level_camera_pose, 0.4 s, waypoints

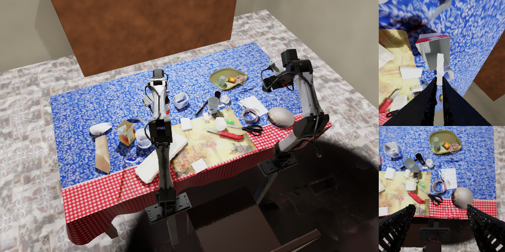R 415 910 923, -19 88 44, 92 1 39, 94. L -145 1060 952, -1 93 37, -40 -35 85, 12. Camera 1233, 0 80 60, 100 0 0
R604728481481588544592501539094 L464765488499593537460465585012

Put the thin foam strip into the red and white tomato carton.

L462776492506593536459469586008
